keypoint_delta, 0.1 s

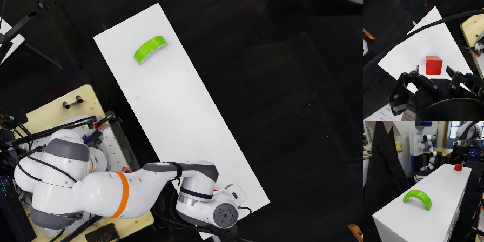R 122 1314 -178, 1 100 0, -98 1 20, 88. Camera 1370, 0 100 8, 100 0 0

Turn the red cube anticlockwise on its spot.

R501441499498500499499499502
